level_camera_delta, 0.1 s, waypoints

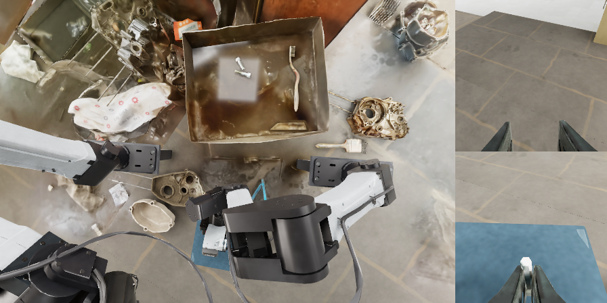R -54 625 -292, -12 36 -93, -99 -1 13, 9. L -160 287 -340, -9 35 -93, -100 -1 10, 35. Camera 933, -3 100 0, 100 3 0

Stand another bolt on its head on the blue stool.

R494507493499499503491 L500500501500501499499
